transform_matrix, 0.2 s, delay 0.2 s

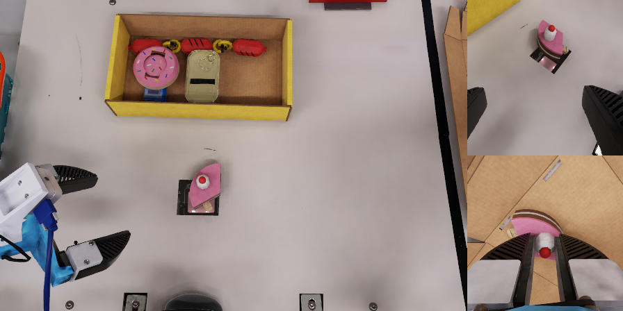R 258 -544 192, 12 -12 -98, 74 67 0, 20. L 206 162 249, 31 -68 -67, -81 -56 19, 95. Camera 122 -29 834, 27 1 -96, 0 -100 -1
right matrix: -0.664 0.738 0.120 0.258 0.728 0.674 -0.125 -0.544 -0.173 0.005 -0.985 0.192; gripper: 0.020
left matrix: 0.502 -0.808 0.308 0.206 -0.483 -0.557 -0.676 0.162 0.718 0.190 -0.670 0.249; gripper: 0.095

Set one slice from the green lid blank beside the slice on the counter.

right matrix: -0.668 0.733 0.128 0.259 0.722 0.680 -0.131 -0.541 -0.183 0.005 -0.983 0.229; gripper: 0.000
left gripper: 0.096
